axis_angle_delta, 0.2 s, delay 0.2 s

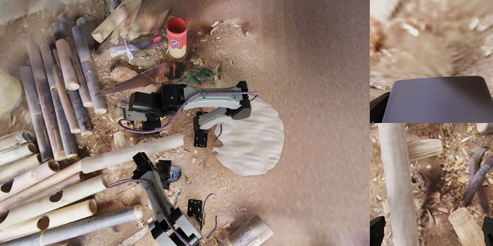R 257 -180 261, 52 12 -85, 28 -96 4, 90. L 144 23 57, -34 -4 -94, 4 -100 3, 77. Camera 68 -5 940, 3 -26 -96, -99 -11 0

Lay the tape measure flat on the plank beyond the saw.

right position: -4.6 10.6 -4.2; rotation: 0.29 -0.62 0.73 21.5
left position: 8.0 1.4 7.5; rotation: 0.10 -0.07 0.99 27.3; gripper: 3.6
